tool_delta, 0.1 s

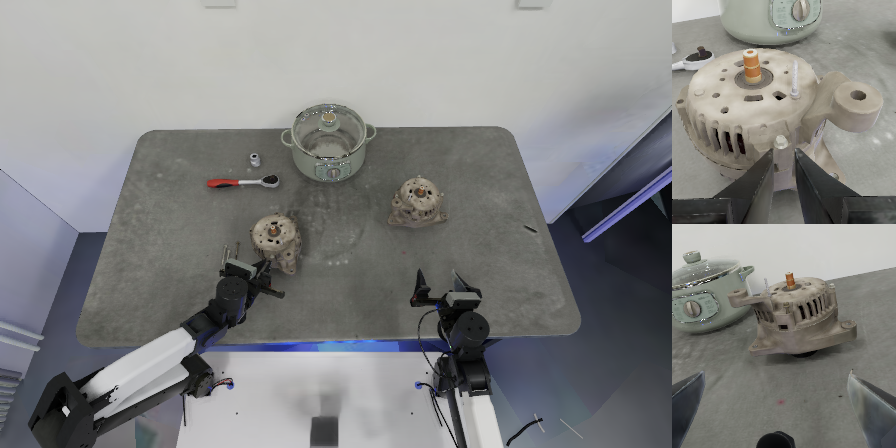R 260 825 340, -12 17 98, 97 25 8, 88. L -164 848 375, 33 41 85, 93 1 -36, 12. Camera 979, 1 86 50, 100 -1 0

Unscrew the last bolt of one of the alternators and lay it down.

R500500500 L514498501496504501502
